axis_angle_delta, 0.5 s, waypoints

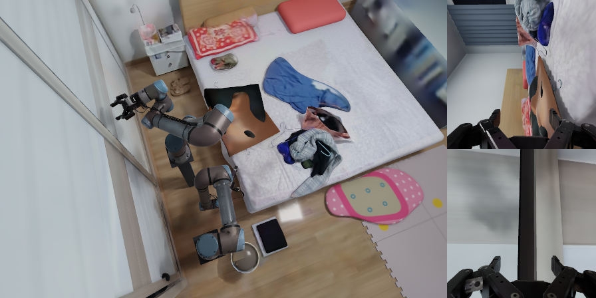R 253 -494 797, 98 11 -18, -11 99 0, 87. L -368 -146 161, -68 -73 0, 1 -1 -100, 83. Camera -74 370 1977, -13 -36 -93, -94 34 0

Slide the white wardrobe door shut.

done
